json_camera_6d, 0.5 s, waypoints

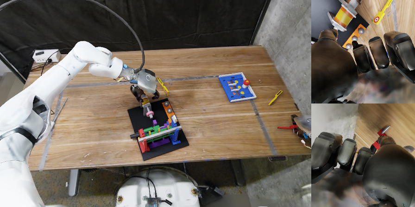R 657 110 933, 28 27 92, -11 96 -24, 10, tips -14 -155 235, -14 -173 236, 3 -143 142, 23 -147 143, 40 -148 124. L -38 -21 895, -7 44 90, 94 -27 20, 40, tips -46 142 233, -46 192 233, -19 151 138, 1 153 133, 18 163 120. Camera 875, 0 -55 -83
{"right": {"position": [0.657, 0.110, 0.933], "rotation": [0.955, 0.034, -0.296, -0.110, 0.963, -0.244], "gripper": 0.010, "thumb": [-0.014, -0.155, 0.235], "index": [-0.014, -0.173, 0.236], "middle": [0.003, -0.143, 0.142], "ring": [0.023, -0.147, 0.143], "little": [0.040, -0.148, 0.124]}, "left": {"position": [-0.038, -0.021, 0.895], "rotation": [-0.333, -0.856, 0.394, 0.940, -0.273, 0.203], "gripper": 0.040, "thumb": [-0.046, 0.142, 0.233], "index": [-0.046, 0.192, 0.233], "middle": [-0.019, 0.151, 0.138], "ring": [0.001, 0.153, 0.133], "little": [0.018, 0.163, 0.120]}}

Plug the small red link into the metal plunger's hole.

{"right": {"position": [0.656, 0.110, 0.933], "rotation": [0.954, 0.026, -0.298, -0.104, 0.962, -0.252], "gripper": 0.000, "thumb": [-0.014, -0.155, 0.235], "index": [-0.014, -0.173, 0.236], "middle": [0.003, -0.143, 0.142], "ring": [0.023, -0.147, 0.143], "little": [0.040, -0.148, 0.124]}, "left": {"position": [-0.058, -0.061, 0.928], "rotation": [-0.303, -0.943, 0.141, 0.943, -0.275, 0.188], "gripper": 0.039, "thumb": [-0.046, 0.142, 0.233], "index": [-0.046, 0.192, 0.233], "middle": [-0.019, 0.151, 0.138], "ring": [0.001, 0.153, 0.133], "little": [0.018, 0.163, 0.120]}}
